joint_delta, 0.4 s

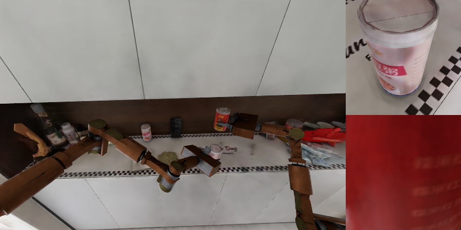R joints 125 -81 -63 -102 72 77 -40, 641 -257 258, 58 80 -14, 81 -59 0, 64. L joints -1 93 10 -96 -14 62 -98, 525 -177 121, 59 -63 -50, -73 -69 0, 84. Base. Camera 114 3 618, 86 1 -52, 0 -100 -2

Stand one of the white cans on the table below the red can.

R500500500500500500500495 L501497491491498507507501 B500500500
